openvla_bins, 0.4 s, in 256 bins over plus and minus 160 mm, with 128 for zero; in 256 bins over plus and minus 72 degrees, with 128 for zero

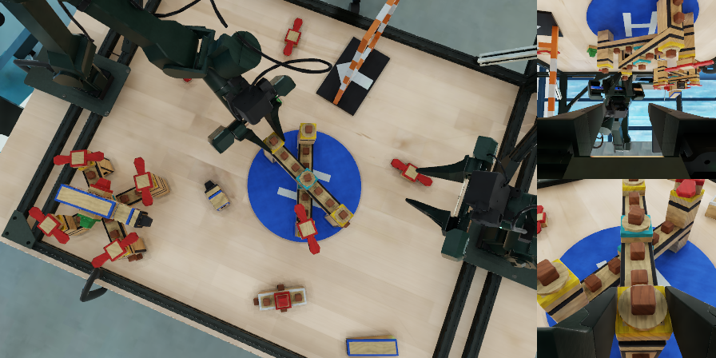R 10 -71 678, 59 70 40, -73 68 -9, 30. L 244 13 570, -81 -25 53, -38 92 -14, 49. Camera 766, -1 -15 -99

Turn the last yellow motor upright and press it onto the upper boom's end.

127 130 128 128 128 128 64 128 128 128 128 128 128 157
